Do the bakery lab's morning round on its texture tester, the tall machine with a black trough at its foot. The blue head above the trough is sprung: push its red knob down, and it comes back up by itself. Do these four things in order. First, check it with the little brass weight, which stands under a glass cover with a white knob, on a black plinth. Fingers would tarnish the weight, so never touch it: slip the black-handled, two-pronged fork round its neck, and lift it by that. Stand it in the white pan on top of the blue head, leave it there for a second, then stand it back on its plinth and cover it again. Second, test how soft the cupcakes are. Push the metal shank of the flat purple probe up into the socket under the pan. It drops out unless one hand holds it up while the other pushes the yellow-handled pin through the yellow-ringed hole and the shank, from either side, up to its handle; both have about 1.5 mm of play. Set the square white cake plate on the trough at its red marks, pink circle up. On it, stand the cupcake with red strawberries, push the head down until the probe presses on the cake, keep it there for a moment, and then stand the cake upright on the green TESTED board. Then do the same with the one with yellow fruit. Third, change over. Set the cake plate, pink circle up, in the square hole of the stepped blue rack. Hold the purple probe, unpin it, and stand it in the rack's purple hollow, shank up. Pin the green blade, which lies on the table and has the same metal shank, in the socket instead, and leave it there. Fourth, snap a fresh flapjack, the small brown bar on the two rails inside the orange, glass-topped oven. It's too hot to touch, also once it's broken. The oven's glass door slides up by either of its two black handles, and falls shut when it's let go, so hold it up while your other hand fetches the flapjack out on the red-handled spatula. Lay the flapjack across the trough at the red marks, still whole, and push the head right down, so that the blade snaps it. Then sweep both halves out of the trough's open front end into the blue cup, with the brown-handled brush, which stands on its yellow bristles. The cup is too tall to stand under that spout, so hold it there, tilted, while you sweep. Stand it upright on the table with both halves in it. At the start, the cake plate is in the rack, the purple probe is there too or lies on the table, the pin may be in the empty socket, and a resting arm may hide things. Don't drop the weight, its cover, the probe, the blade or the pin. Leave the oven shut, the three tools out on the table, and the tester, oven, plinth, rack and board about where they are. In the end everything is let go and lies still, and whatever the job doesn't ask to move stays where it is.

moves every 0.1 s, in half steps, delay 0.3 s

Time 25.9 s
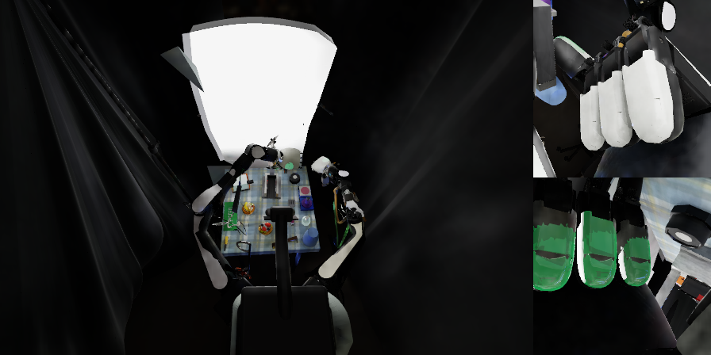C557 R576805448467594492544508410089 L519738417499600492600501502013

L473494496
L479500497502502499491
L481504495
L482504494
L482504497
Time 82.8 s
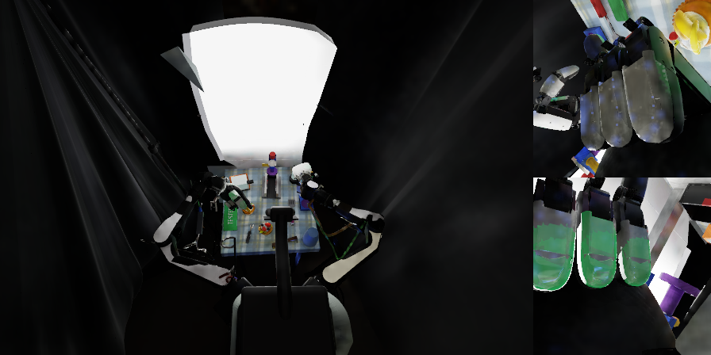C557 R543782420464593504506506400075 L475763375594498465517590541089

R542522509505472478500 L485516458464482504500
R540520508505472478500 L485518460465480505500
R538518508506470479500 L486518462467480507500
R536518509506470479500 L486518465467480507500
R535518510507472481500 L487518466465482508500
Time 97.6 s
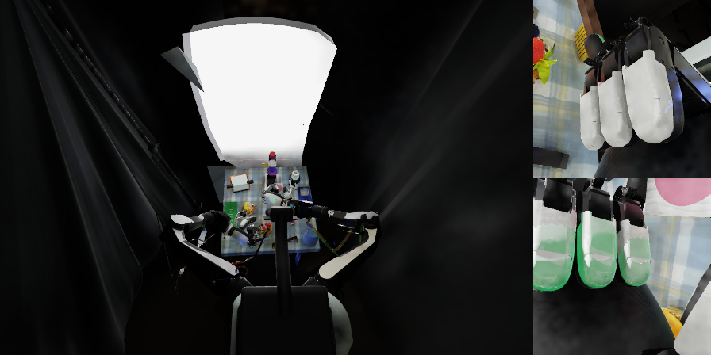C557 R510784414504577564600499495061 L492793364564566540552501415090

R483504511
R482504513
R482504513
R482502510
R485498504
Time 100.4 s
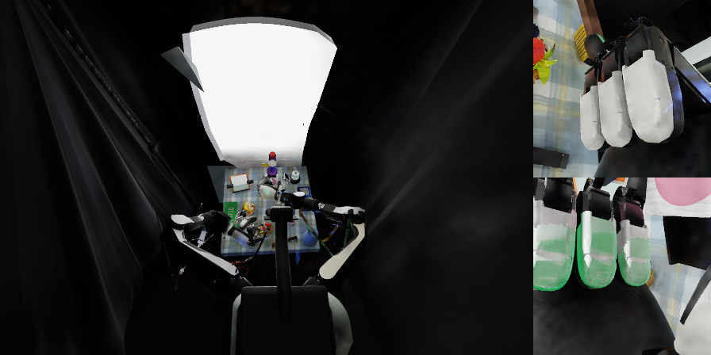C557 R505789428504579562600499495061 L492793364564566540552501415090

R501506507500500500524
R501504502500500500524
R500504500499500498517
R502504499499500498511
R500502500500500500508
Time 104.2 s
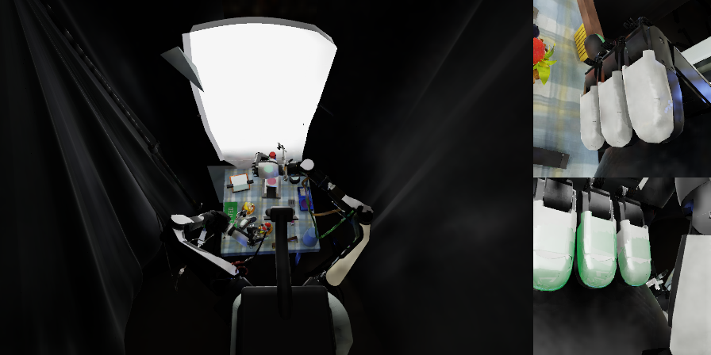C557 R491731425464574557591514539000 L492793364564566540552501415090

R529502541491512486500
R524504535493510488500
R520500530495508491500
R511500519496504495500
R510506512496504495500
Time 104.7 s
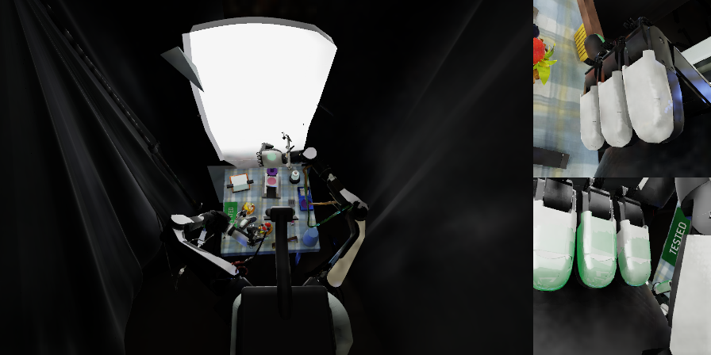C557 R500732436480582553596505528000 L492793364564566540552501415090

R509510508496504495500
R508510506496504495500
R506510508
R506510508497502497500
R509510508496502495500
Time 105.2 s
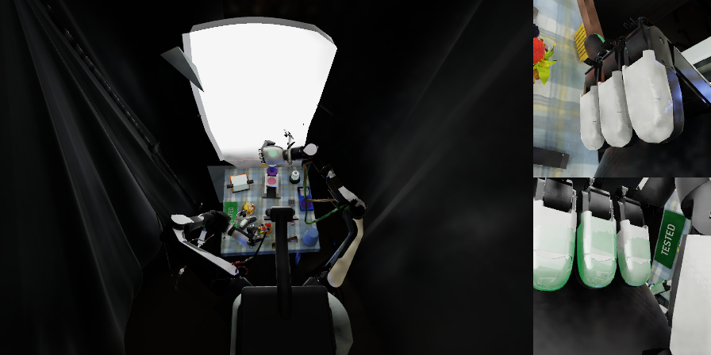C557 R503733440486585551597502525000 L492793364564566540552501415090

R508510506496502495500
R503506503
hold
hold
hold
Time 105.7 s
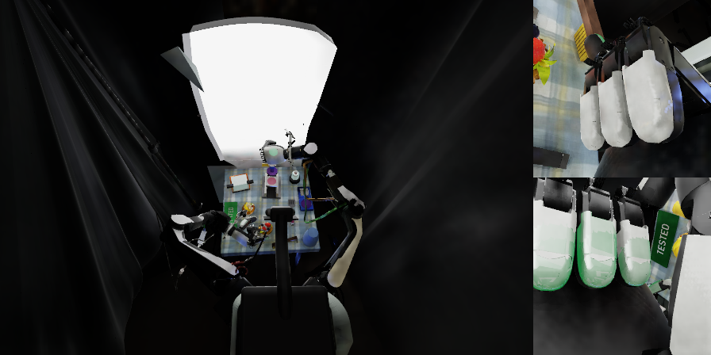C557 R505735441488586550597500523000 L492793364564566540552501415090

hold
L505516506
L511532509
L517542512
L518542509
L515532506
L511526504
L510522502
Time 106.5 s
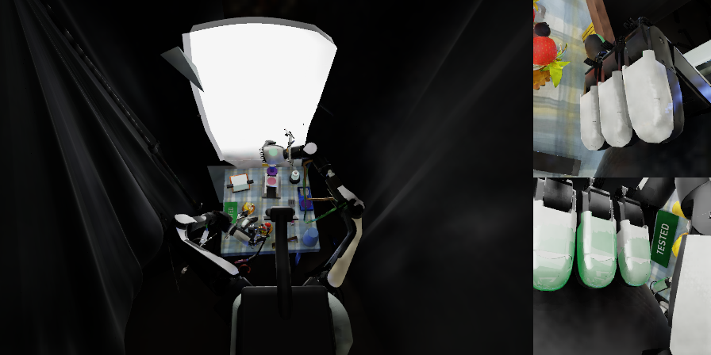C557 R504735441488586549597500523000 L494799366564566539552500415090

L508522504500498500500
L507518502
L505518503
L505516503
L505518503
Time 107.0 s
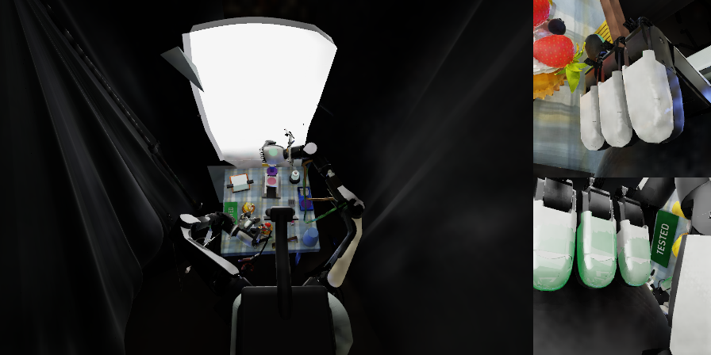C557 R504735441489586549597500523000 L496803367564565540552500415090

L504514499
L502508499500502500460
L499504498500502500460
L500502500500500500460
L500502500500500500460
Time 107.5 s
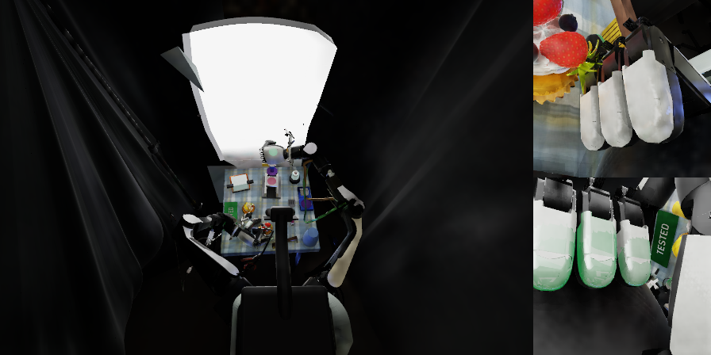C557 R504735441489586549597500523000 L497806367564565540553500415083

L499500498500500500460
L499500498500500500460
L500500500500500500460
hold
hold
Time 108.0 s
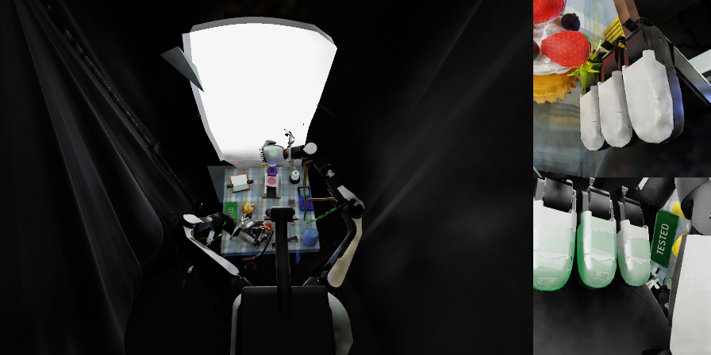C557 R504735441489586549597500523000 L497807368564565540553501415055

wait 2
L502480499
L502462499
L500444503
L498436510502498499490
L492432540502486499490
L490428569502476499490
L487440581503472497490
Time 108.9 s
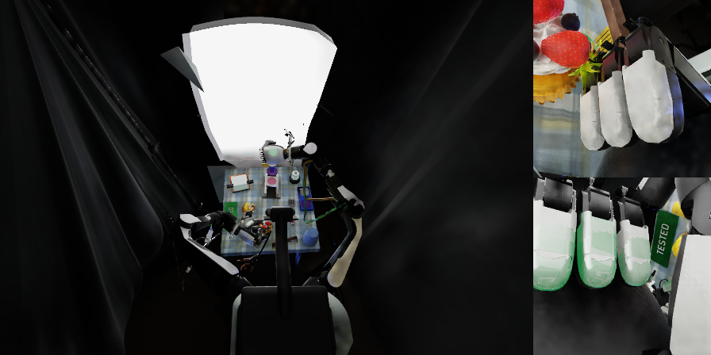C557 R504735441489586549597500523000 L497800368563566540553501415055

L486454580504474499490
L486466574503478500490
L491476552502484499490
L494476555502484499490
L496478564502482499490
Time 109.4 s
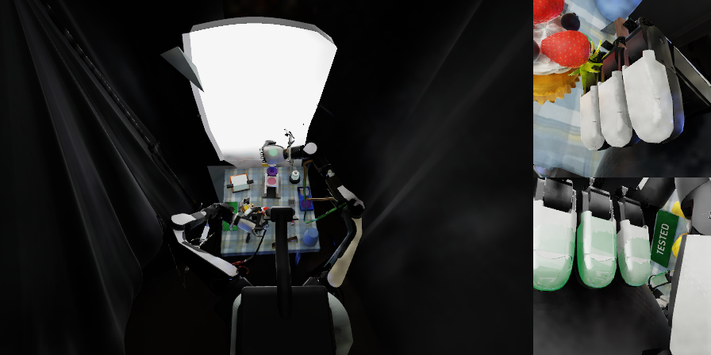C557 R504735441489586549597500523000 L496788382556566550566500425055

L497470578503478497490
L498482554502484499490
L501484548502486499490
L503486550500488500490
L505482556502486499490
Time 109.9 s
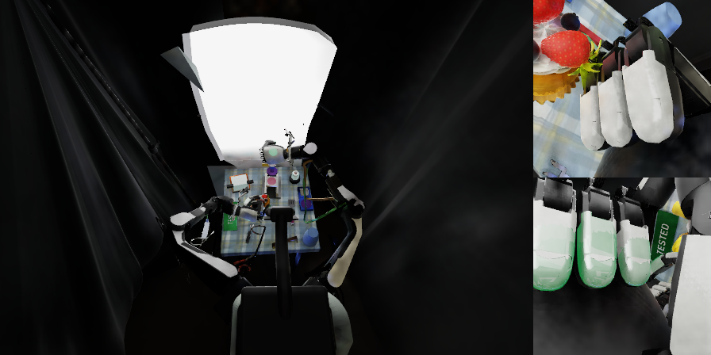C557 R504735441489586549597500523000 L494783398547566559578500438055

L504486549503488497490
L504490533502492499490
L506494526
L506494523502496499490
L508494522
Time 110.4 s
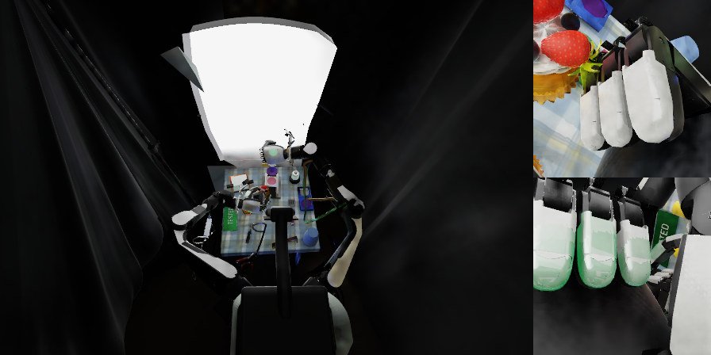C557 R504735441489586549597500523000 L494781407542565563583500445055

L507496518
L507494518
L507496518500498500490
L507494518
L505496512
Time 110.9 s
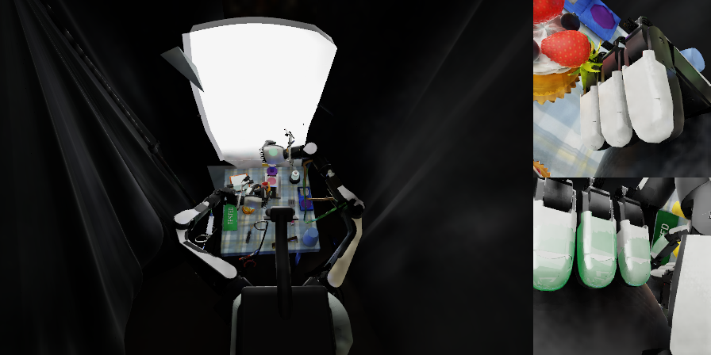C557 R504735441489586549597500523000 L495780412540565564585500447055

L502496506
L503498503
hold
hold
L501496502
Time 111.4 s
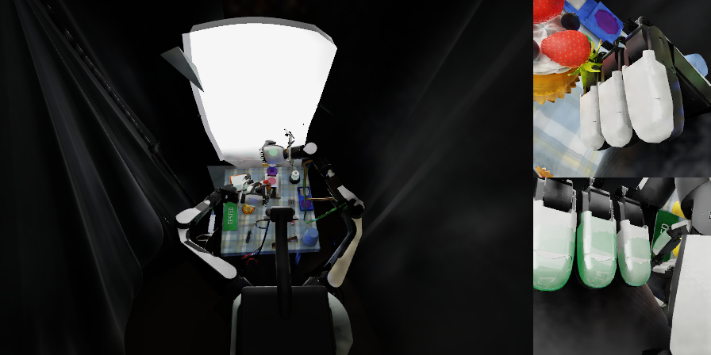C557 R504735441489586549597500523000 L496780414540565564585500447055

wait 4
L506500513501498502490
L513502525
L521502535
L527504535
L529504535
L530504533
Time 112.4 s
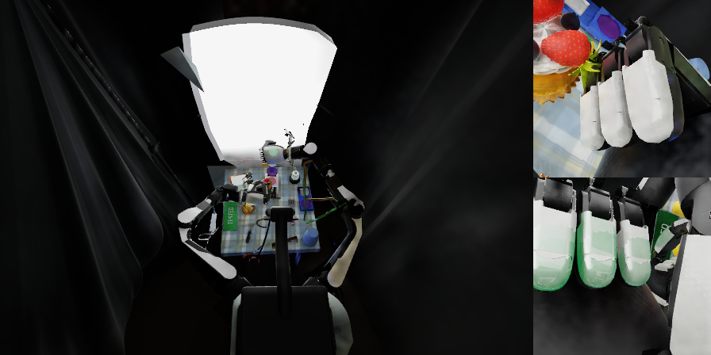C557 R504735441489586549597500523000 L497779417539565565585500448055

L521504522
L518502519
L514502517
L513500518
L513502515
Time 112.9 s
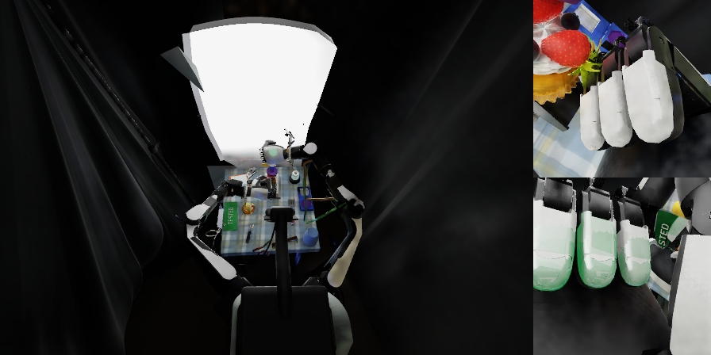C557 R504735441489586549597500523000 L503780425539565565585501448055

L512502511
L508506506
L505512503
L504516505
L504512502500500500540
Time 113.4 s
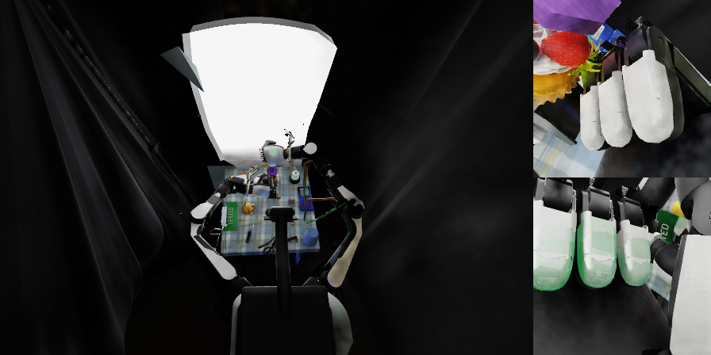C557 R504735441489586549597500523000 L505781428539565565586501448055

L502508499498502501540
L500504497500502500536
L499502498500500500523
L500504500498500501514
L500504500498500501509
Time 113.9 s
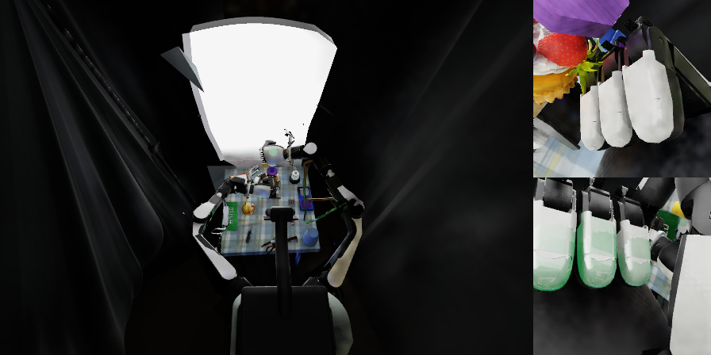C557 R504735441489586549597500523000 L505782429540565565585500448079

L500502500500500500507
L500502500500500500506
L500502500500500500505
hold
hold
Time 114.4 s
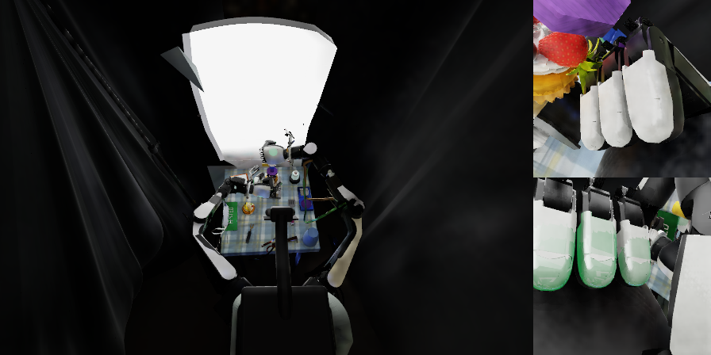C557 R504735441489586549597500523000 L505782429539565565585500448089

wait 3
R500516500
R501532502
R503544500
R502542499
R502530499
R502524499
R500524497
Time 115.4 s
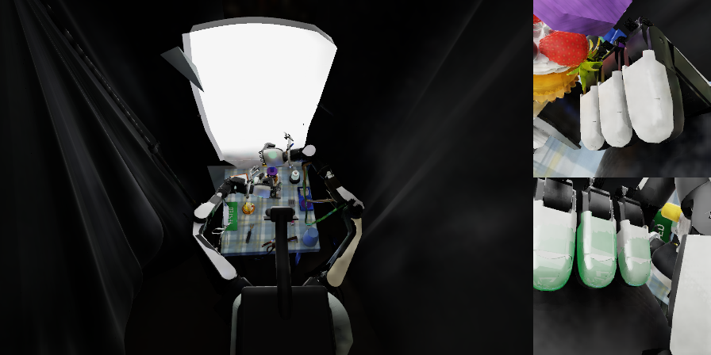C557 R504742441489586549597499524000 L505782429539565565585500448089

R500526497
R500522497
R500520497
R502520499
R500522497
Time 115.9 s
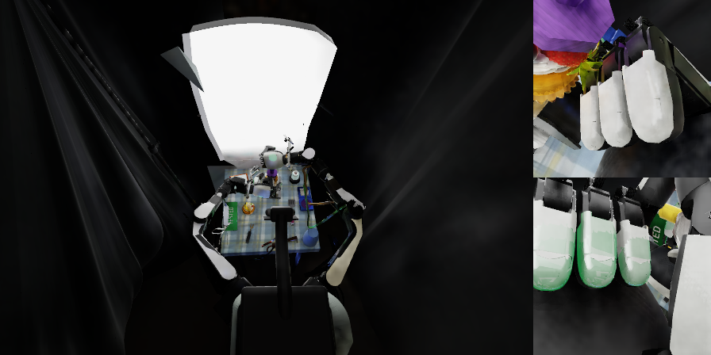C557 R504745441488586550597500524000 L505782429539565565585500448089

R500522497
R500516497
R502514499
R502512499
R502512499
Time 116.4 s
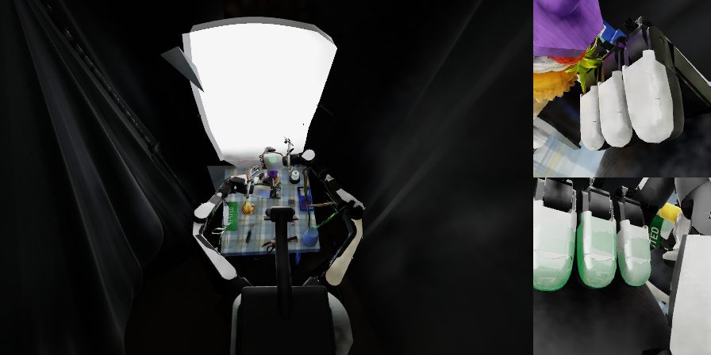C557 R504748441487586550597501524000 L505782429539565565585500448089

R502512499
R502512499
R502512499
R502510499
R502508499
R503508500
R503508500
R502508499
R502508499
R502508499
R503508500
R502506499
R502506499
R503508500
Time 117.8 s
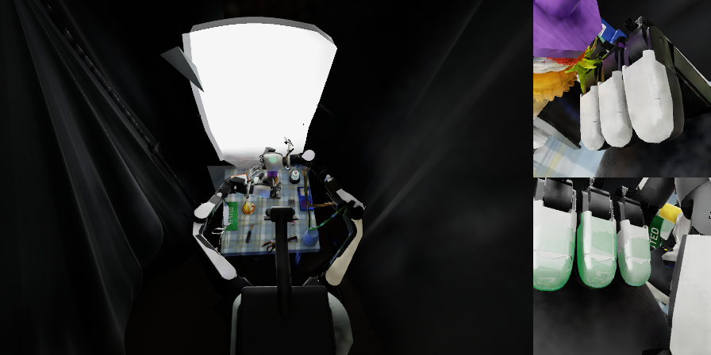C557 R504748441487586550597501523000 L505782429539565565585500448089

R503508500
R502506499
R502488499
R502470499
R500456500
R496448498
R497448500
R497458500
R497462500 L500500500500500500460
R497464500 L500500500500500500460
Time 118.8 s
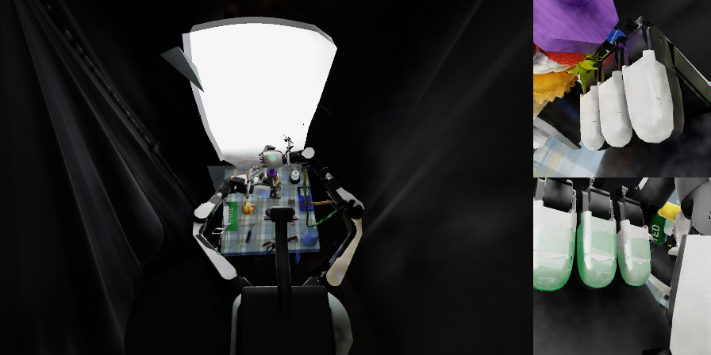C557 R504744441490587549597498523000 L505782429539565565585500448089

R497462500 L500500500500500500460
R497460503504500505500 L500500500500500500460
R497460503504500505500 L500500500500500500460
R494460502505500506500 L500500500500500500460
R493466501504498507500 L499500498500500500460
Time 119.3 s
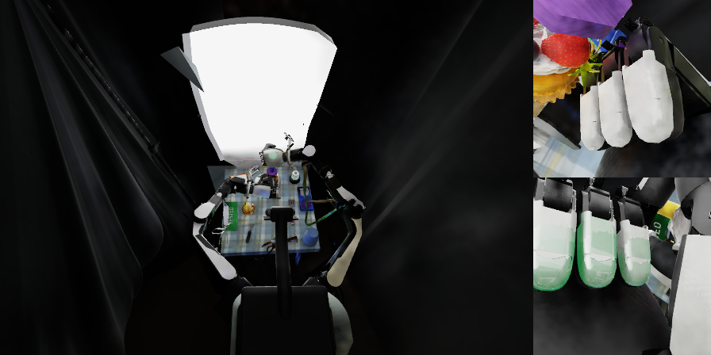C557 R505741441491587548597498523000 L505782429539565565585500448055

R494470499502498506500
R494472499
R494472499504500505500
R494474499504498505500
R494474499504498505500
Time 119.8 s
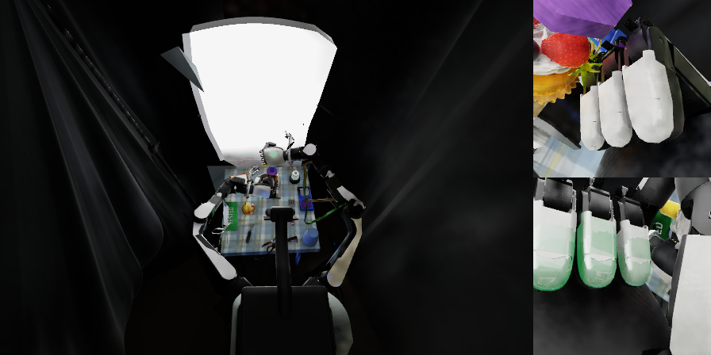C557 R505739441491587548597498522000 L505782429539565565585500448055

R496480501
R497490500
R498496501
hold
hold
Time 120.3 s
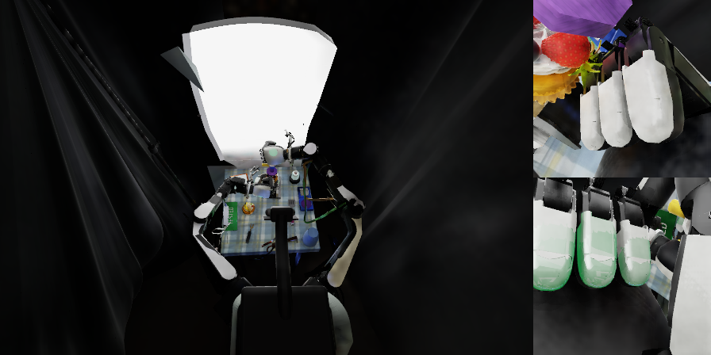C557 R505736441490587548597499523000 L505782429539565565585500448055

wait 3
L494494490
L488488479
L476490462
L469494453
L464496447
L462496448
L456492448
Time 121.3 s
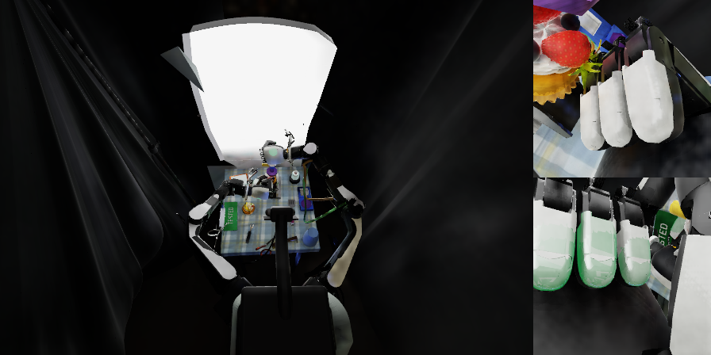C557 R505736441489587549597499523000 L503781424539565565585501448055

L454492448500496500490
L440488453500492500490
L430486462498488501490
L428486469498486501490
L424492475500486500490
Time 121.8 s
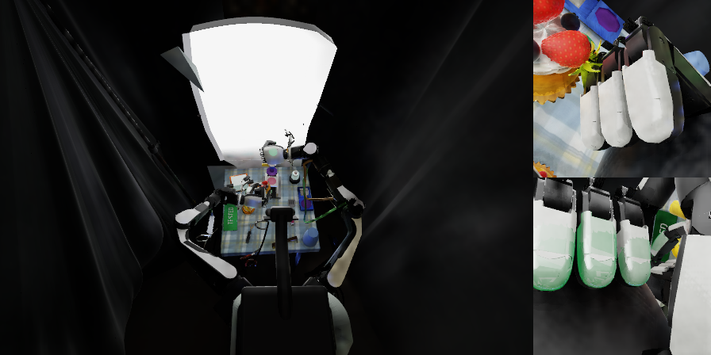C557 R505736441489587549597499523000 L493780411539565566586500449055

L424500475500486500490
L423506476500486500490
L424512478500484500490
L425520482498484501490
L426526483497484500490
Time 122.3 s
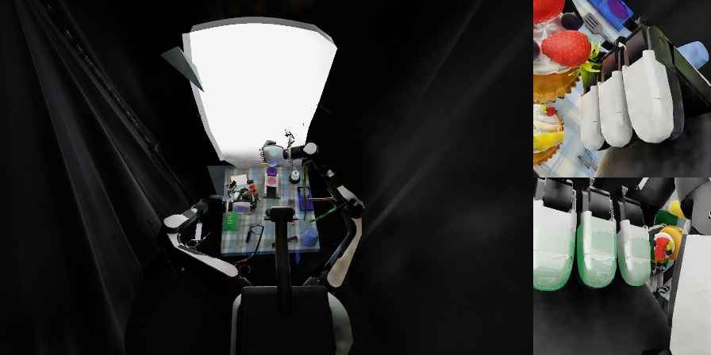C557 R505736441489587549597499523000 L477779405532564570591501458055

L454516489497492500490
L457526489497492500490
L450532490502490499490
L439548486498488501490
L447556487497488500490
